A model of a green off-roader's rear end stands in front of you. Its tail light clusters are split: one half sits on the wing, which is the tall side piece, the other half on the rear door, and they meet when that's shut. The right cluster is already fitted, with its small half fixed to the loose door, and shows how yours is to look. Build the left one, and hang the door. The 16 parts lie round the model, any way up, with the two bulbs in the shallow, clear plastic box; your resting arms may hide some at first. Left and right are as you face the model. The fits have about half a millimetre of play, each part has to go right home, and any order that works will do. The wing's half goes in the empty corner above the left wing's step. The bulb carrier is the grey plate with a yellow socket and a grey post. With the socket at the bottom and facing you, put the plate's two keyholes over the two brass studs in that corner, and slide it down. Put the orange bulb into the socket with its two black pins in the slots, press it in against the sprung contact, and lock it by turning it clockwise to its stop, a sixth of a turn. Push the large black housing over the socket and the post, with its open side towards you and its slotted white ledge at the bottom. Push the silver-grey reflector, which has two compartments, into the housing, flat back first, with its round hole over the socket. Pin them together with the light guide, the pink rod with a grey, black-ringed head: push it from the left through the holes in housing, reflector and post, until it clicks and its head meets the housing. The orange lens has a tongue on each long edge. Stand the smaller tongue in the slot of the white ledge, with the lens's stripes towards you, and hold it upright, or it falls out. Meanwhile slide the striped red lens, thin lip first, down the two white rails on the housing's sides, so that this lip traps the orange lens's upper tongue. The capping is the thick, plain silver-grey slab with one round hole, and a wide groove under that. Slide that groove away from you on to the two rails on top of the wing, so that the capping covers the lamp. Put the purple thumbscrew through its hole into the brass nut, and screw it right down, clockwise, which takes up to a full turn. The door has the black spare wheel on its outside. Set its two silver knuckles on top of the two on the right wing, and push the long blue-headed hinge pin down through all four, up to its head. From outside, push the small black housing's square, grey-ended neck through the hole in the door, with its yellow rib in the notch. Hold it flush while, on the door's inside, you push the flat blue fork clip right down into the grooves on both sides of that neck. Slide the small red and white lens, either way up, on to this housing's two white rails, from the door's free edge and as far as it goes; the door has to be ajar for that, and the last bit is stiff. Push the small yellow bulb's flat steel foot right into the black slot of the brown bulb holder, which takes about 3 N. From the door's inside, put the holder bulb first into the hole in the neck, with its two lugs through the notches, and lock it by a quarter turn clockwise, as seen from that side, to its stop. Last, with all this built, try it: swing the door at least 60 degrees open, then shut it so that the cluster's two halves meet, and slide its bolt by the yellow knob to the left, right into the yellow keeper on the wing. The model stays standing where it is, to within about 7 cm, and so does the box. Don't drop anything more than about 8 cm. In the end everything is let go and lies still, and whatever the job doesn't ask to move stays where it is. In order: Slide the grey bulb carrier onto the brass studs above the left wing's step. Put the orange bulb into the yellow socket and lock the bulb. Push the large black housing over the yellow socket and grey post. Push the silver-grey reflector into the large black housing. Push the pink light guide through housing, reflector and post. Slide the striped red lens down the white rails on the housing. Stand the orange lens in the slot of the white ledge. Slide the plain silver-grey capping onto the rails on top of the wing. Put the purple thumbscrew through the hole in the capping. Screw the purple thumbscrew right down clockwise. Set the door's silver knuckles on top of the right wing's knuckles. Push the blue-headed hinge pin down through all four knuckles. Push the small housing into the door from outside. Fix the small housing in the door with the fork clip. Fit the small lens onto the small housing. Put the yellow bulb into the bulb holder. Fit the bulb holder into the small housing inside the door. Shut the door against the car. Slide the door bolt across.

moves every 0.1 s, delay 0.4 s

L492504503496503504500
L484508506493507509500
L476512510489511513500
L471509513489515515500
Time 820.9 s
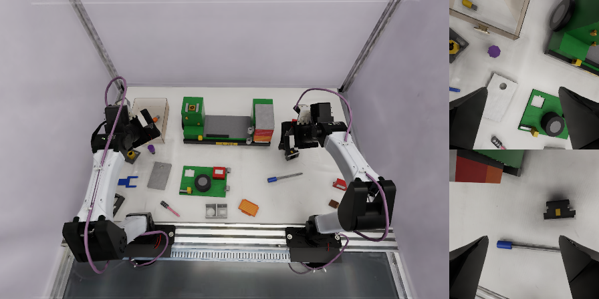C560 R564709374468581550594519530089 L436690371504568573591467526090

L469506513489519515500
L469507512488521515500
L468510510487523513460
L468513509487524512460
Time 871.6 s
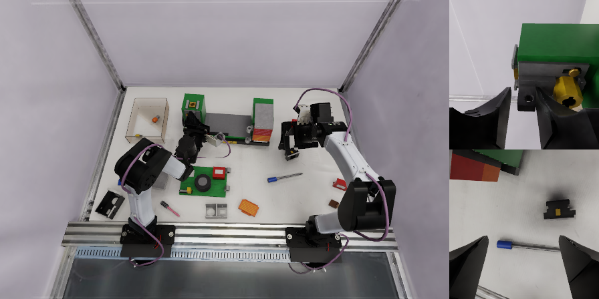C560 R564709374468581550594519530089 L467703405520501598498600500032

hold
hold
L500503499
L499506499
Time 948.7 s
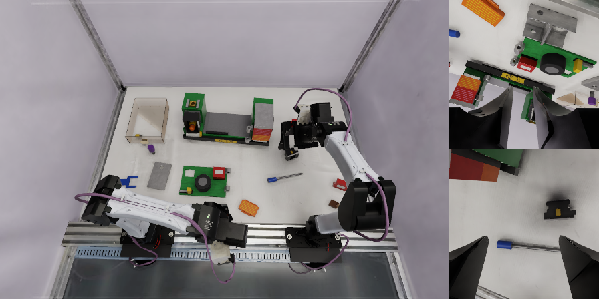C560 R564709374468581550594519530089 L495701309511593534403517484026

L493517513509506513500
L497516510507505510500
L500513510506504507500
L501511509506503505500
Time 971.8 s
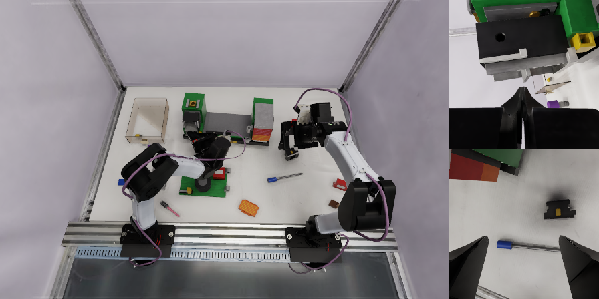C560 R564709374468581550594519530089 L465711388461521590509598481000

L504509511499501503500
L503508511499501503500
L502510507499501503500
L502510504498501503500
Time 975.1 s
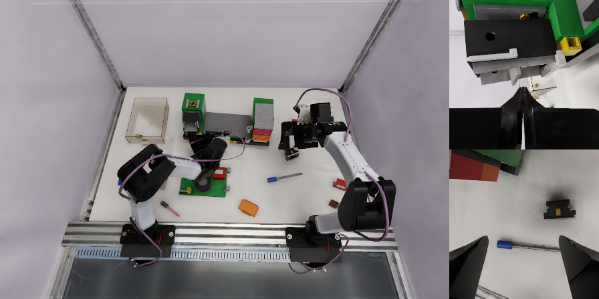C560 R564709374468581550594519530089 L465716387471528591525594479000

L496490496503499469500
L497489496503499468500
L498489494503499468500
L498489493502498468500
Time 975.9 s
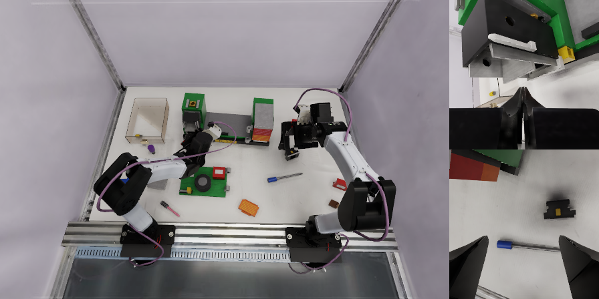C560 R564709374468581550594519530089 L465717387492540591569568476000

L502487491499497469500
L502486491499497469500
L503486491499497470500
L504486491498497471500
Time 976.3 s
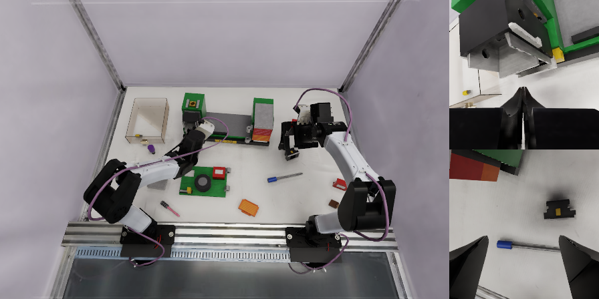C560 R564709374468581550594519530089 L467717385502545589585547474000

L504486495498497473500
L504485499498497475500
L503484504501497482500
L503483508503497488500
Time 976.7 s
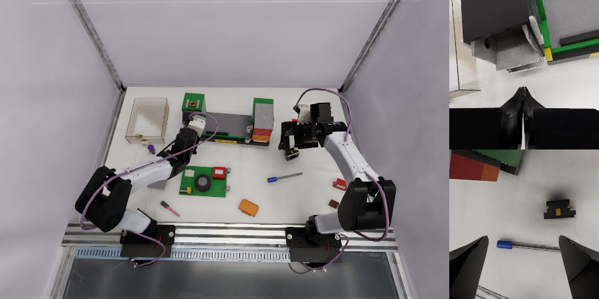C560 R564709374468581550594519530089 L469717383513548587594522474000

L503480511505497492500
L502479514506497494500
L500479517507497496500
L500479515507497497500
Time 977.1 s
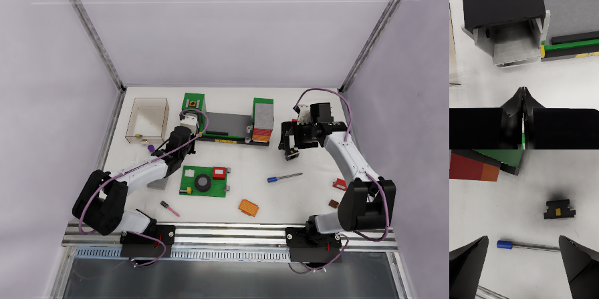C560 R564709374468581550594519530089 L470717382519551584597505475000

L500479513507497497500
L500477511508497497500
L499476511508497497500
L498477510508496497500
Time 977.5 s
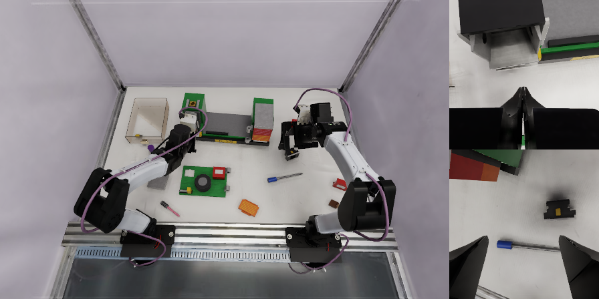C560 R564709374468581550594519530089 L471718384521552583597501475000

L498477510508496497500
L499478509508497497500
L499481507507497498500
L498484505506497498500
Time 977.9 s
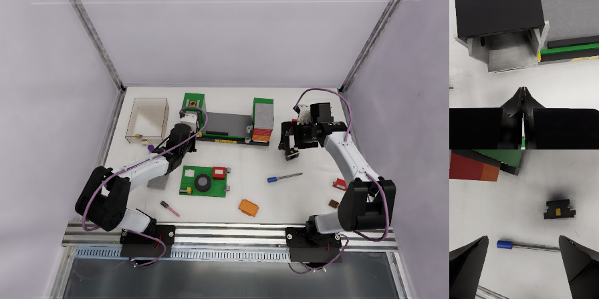C560 R564709374468581550594519530089 L471718384521552583597501475000

L497488504504498499500
L498492502
L499497501
hold
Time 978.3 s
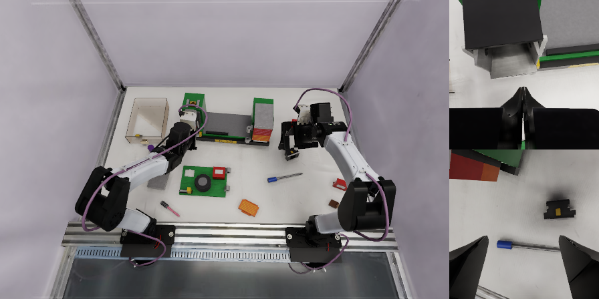C560 R564709374468581550594519530089 L472714386521548585597500476000

L500503498
L500503498
L500503499
L500503499
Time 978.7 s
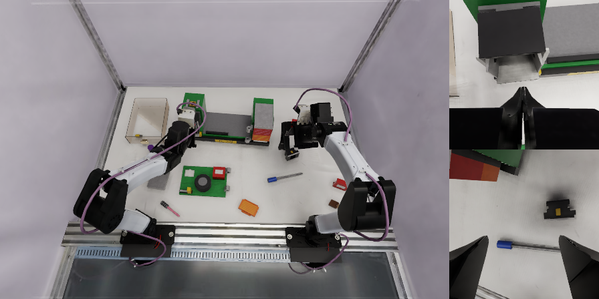C560 R564709374468581550594519530089 L471712387520545587597500477000

L500503499
L500503498
L500503499
L500503499
L498504501500499500500
L496504504
L496504508
L497504511
L501504512
L504503513
L505502511
L504501512
L504501513
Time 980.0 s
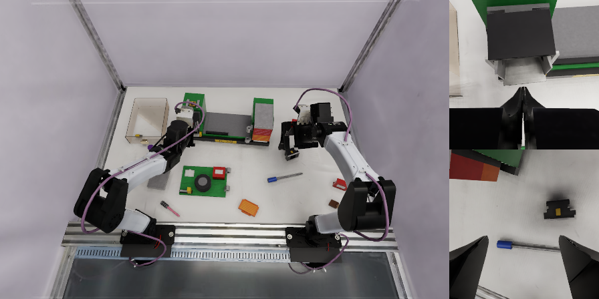C560 R564709374468581550594519530089 L470712389518545587598500480000

L505500512
L504500510
L505499507
L504500505
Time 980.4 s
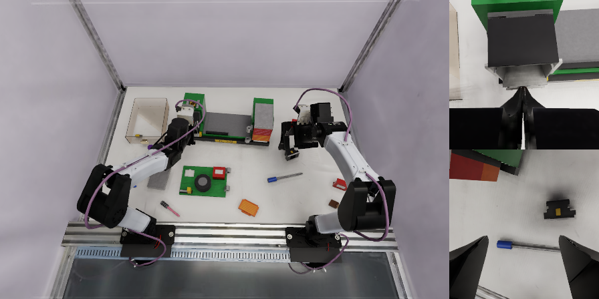C560 R564709374468581550594519530089 L470713391517546587598500480000

L504500505
L504500505
L504500505
L503500503
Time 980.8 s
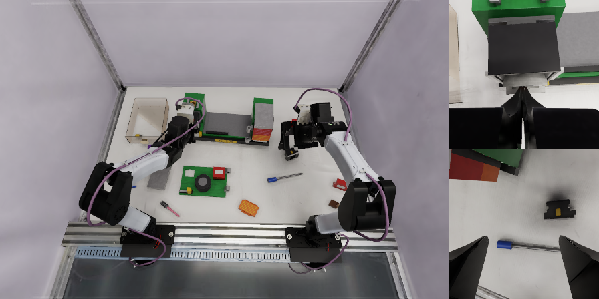C560 R564709374468581550594519530089 L470713392517546587598500481000

L502499501
hold
hold
hold
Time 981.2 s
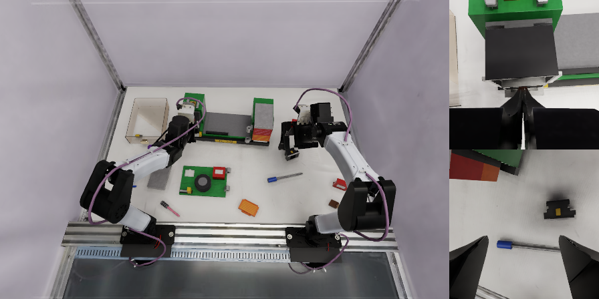C560 R564709374468581550594519530089 L470713393518545587598500479000

L500500496
L500500492
L495501484498498500500
L491502477496497499500
L480504472490494499539
L473510467484492499539
L467516465477490498532
L463518464473488497500
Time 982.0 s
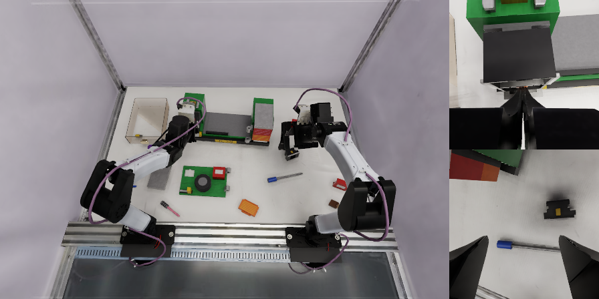C560 R564709374468581550594519530089 L470712393519544588598500479000

L464512463471487496500
L467508460471487495500
L470507454471487494500
L470509449470487493500
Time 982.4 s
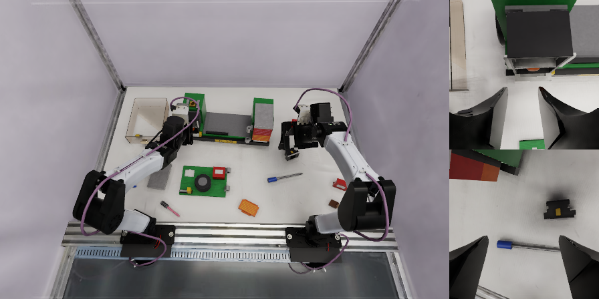C560 R564709374468581550594519530089 L463711387513554583599496486038

L472511444470486493500
L474510442470486492500
L478509440470485492500
L480508438471485492500
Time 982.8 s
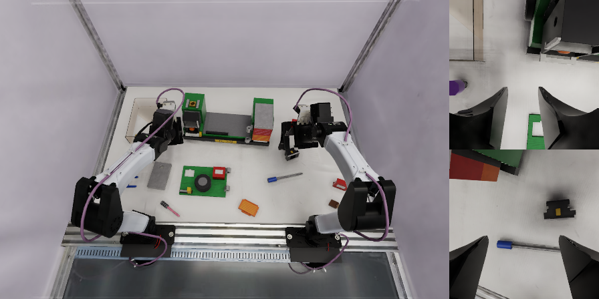C560 R564709374468581550594519530089 L455709382508568573600490498038

L483507438472484491500
L485507436472484491500
L488506437472483491500
L491505437473483490500
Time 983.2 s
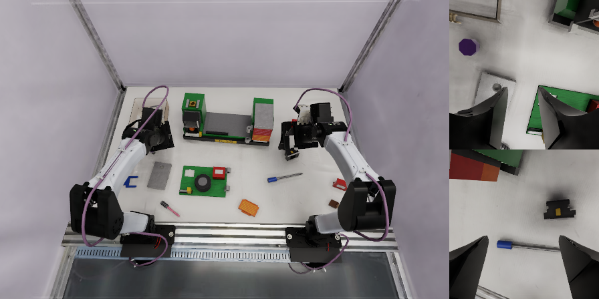C560 R564709374468581550594519530089 L448709372504582557598485514038

L494505438473482490500
L496505437473482490500
L498504438473481490500
L501504439473481490500
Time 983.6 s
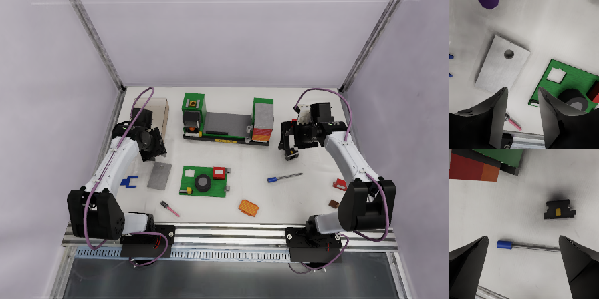C560 R564709374468581550594519530089 L443709360504592540593482532038

L503503439474481490500
L506503439473481489500
L508503439473481489500
L510504438472481489500
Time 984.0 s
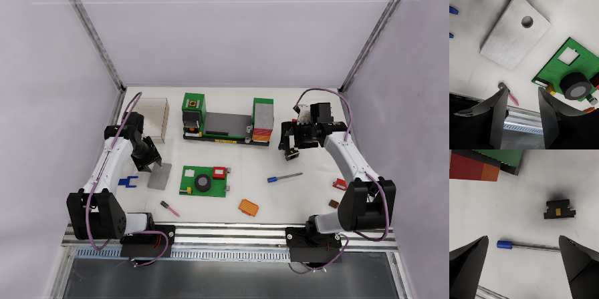C560 R564709374468581550594519530089 L440709350507597523585482550038

L512507441473483490500
L514509446476485491500
L513508452479488492500
L512509461483491494500
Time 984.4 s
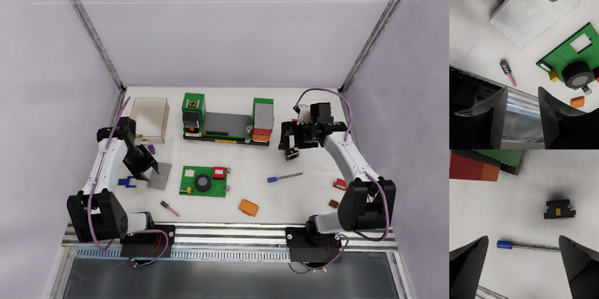C560 R564709374468581550594519530089 L440709340513599508572485568038

L510508468486494495500
L510509472488496497500
L509509474489497497500
L508510476490497498500
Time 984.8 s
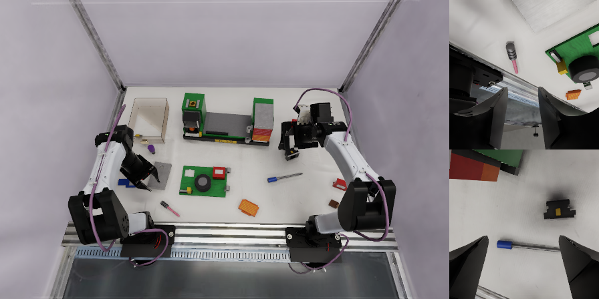C560 R564709374468581550594519530089 L441711334519598499564489576038

L508510477491497498500
L508508478491498498500
L507505478491498498500
L507503478491498498500
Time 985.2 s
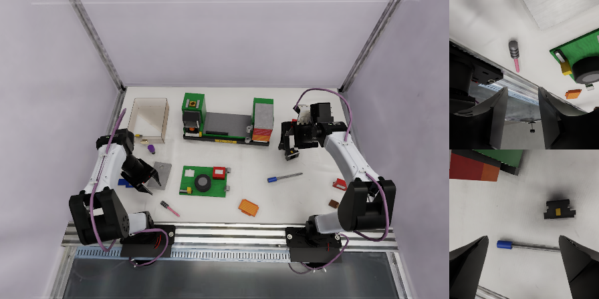C560 R564709374468581550594519530089 L442714332520598496562490578038

L507502477491498498500
L507502476490498498500
L507501476490498498500
L507500478491499498500
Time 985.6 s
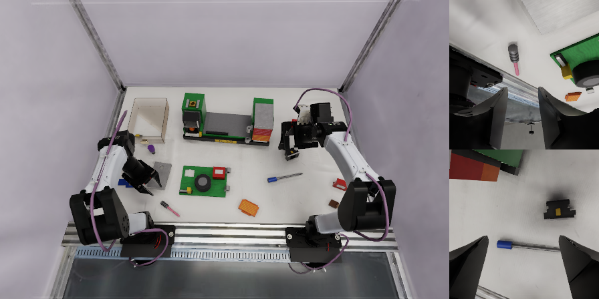C560 R564709374468581550594519530089 L442716333520598497562490578038

L505498482492499498500
L504497488494500498500
L502498493496500499500
L501499496
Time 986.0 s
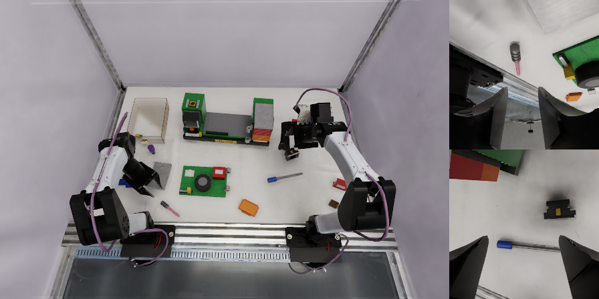C560 R564709374468581550594519530089 L442716331520598494561492579038

hold
hold
hold
hold
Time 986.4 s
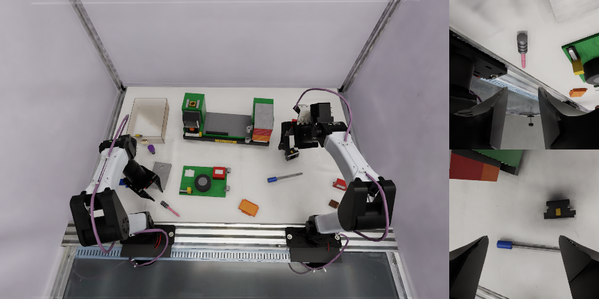C560 R564709374468581550594519530089 L444716327522597489560495580038

L499501502
L499501502
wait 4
L501512500
L502524499
L504534497501499499500
L504536498
L502527503503498499500
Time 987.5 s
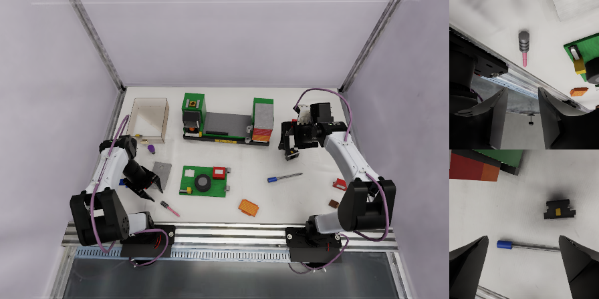C560 R564709374468581550594519530089 L444716327522597488560496580038

L502522507504498500500
L502519508504499500500
L503519505
L503517503
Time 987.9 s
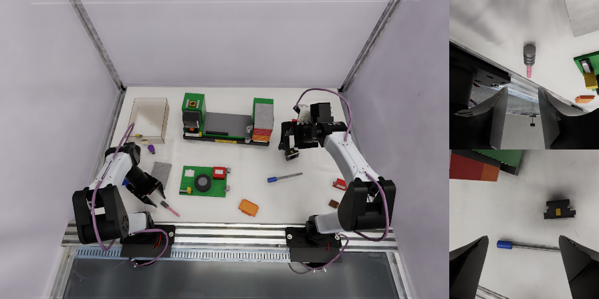C560 R564709374468581550594519530089 L445726324523596486560497580038

L503514503
L502512504
L502511503
L502511502
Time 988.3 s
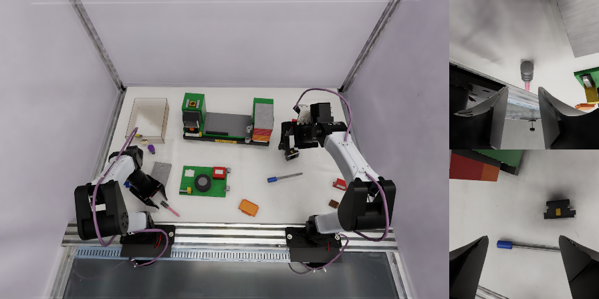C560 R564709374468581550594519530089 L445731324523597487561496579038

L503511501
L502507501
L502504502
L501502502
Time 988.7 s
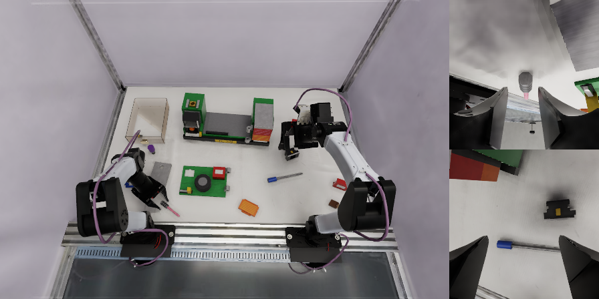C560 R564709374468581550594519530089 L445734324523597488560495580038

L501501501
hold
hold
hold
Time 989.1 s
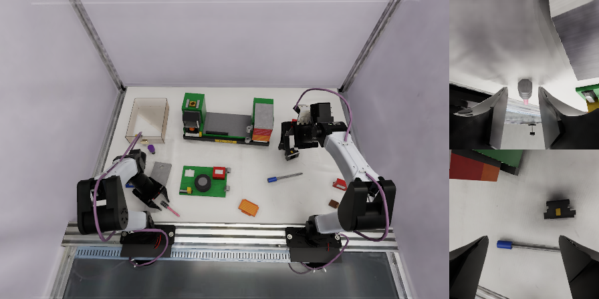C560 R564709374468581550594519530089 L446736325523597489561495579038

L501501500500499500462
L501501500500499500462
L500500500500500500474
L500500500500500500486
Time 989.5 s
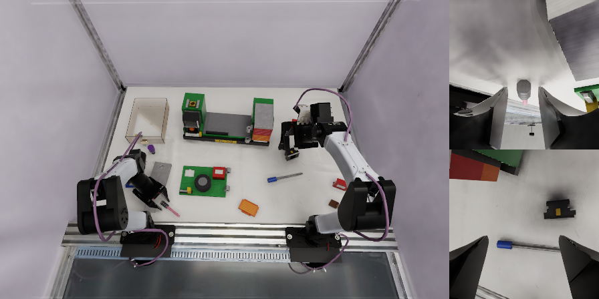C560 R564709374468581550594519530089 L446736325523597489560495580038

L500500500500500500486
L500500500500500500486
hold
hold
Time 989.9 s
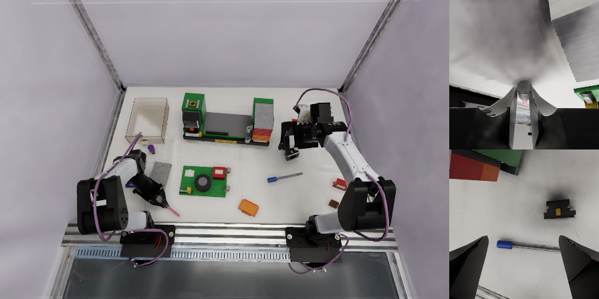C560 R564709374468581550594519530089 L446736325523597489559495580015

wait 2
L500493504501499500490
L500487508502498500490
L500481522507495499490
L500475536512493498490
L499475541514492497490
L499477545515490497490
L498479547516489496490
L497481547517489496490
L496480552519489496490
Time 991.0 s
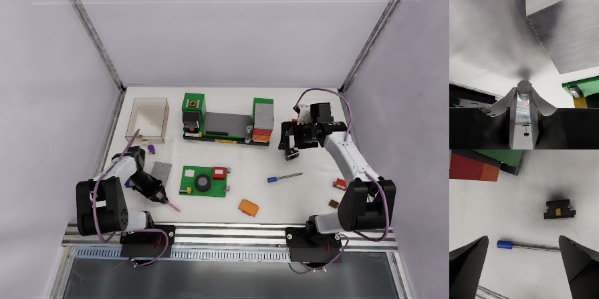C560 R564709374468581550594519530089 L446732331524597497556489582015

L495478556520490496490
L494478554519490496490
L493476557520490496490
L492477557520490495490
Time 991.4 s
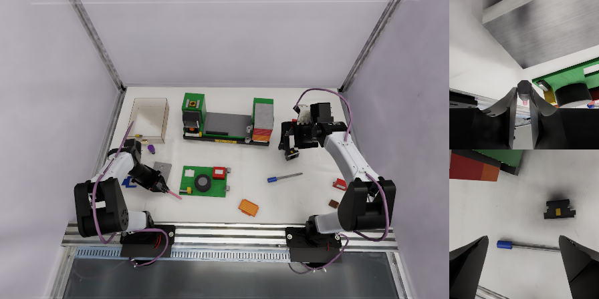C560 R564709374468581550594519530089 L446729339527596507549480585015

L492478555520491495490
L490475558521491495490
L489473560523491495490
L488473557522492496490
